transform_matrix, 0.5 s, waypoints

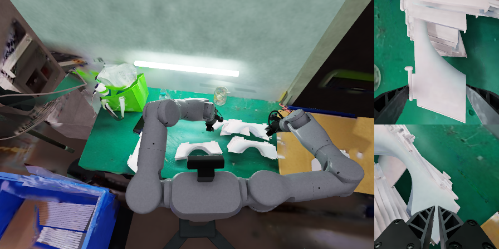R 406 -389 88, 32 28 -91, 67 -75 0, 4. L 467 -100 56, 20 -31 -93, -93 24 -28, 75. Camera -133 48 1198, 46 1 -89, -2 -100 -2
right matrix: 0.675 0.667 0.315 0.406 0.604 -0.745 0.283 -0.389 0.424 -0.001 -0.906 0.088; gripper: 0.004
left matrix: -0.313 -0.928 0.200 0.467 -0.918 0.242 -0.314 -0.100 0.243 -0.282 -0.928 0.056; gripper: 0.075

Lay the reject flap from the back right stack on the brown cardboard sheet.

right matrix: 0.675 0.671 0.306 0.404 0.608 -0.742 0.283 -0.388 0.417 -0.005 -0.909 0.085; gripper: 0.003
left matrix: -0.289 -0.948 0.136 0.511 -0.925 0.240 -0.294 0.062 0.246 -0.210 -0.946 0.068; gripper: 0.057
